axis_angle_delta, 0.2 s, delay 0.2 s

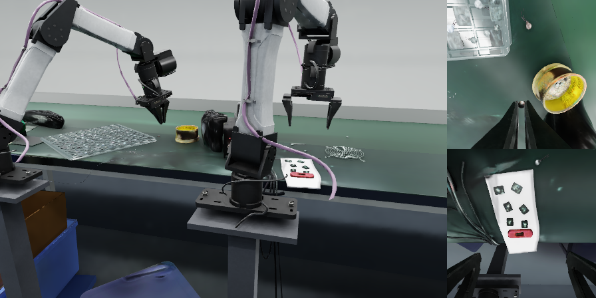R 269 -422 136, -1 1 -100, 1 -100 -1, 89. L 404 59 83, 21 -14 -97, 83 -50 25, 6. Camera -577 -409 337, 92 23 -32, 25 -97 0

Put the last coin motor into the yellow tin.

right position: 0.0 0.0 0.0; rotation: 0.38 0.92 0.08 0.1; gripper: 9.0
left position: 5.3 -5.9 0.3; rotation: -0.58 -0.81 0.05 9.5; gripper: 0.0
